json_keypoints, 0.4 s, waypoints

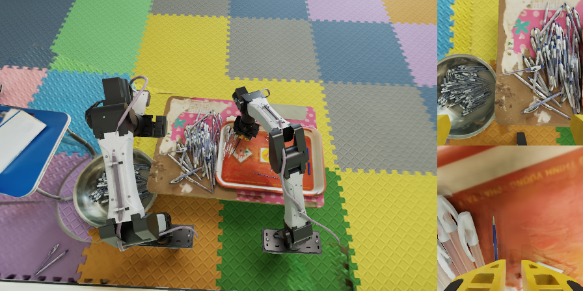R 406 -58 43, -2 1 -100, -38 -93 0, 11. L 273 274 317, 48 -1 -88, -1 -100 1, 94. Camera -132 35 984, 46 1 -89, 4 -100 1
{"right": {"points": [408.7, -58.9, 163.3, 412.1, -44.0, 43.2, 400.5, -72.5, 43.3]}, "left": {"points": [215.8, 276.0, 422.2, 272.9, 217.3, 317.6, 274.0, 331.2, 316.4]}}

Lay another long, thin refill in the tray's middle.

{"right": {"points": [418.9, -46.9, 126.2, 422.3, -32.7, 6.2, 410.8, -60.4, 6.3]}, "left": {"points": [215.8, 276.0, 422.3, 272.9, 217.3, 317.8, 274.2, 331.3, 316.6]}}
